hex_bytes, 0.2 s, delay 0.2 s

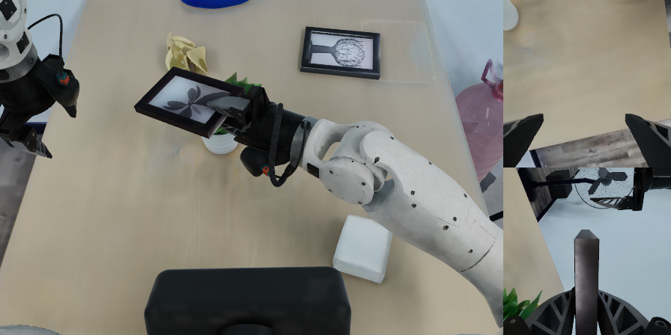R -64 553 457, -85 16 50, -11 -99 12, 14. L -320 556 415, 1 100 1, -27 1 -96, 79. Camera 847, -1 85 53, 100 1 0

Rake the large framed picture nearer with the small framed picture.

74D7D281E8177887FFFEE800800800800800800018
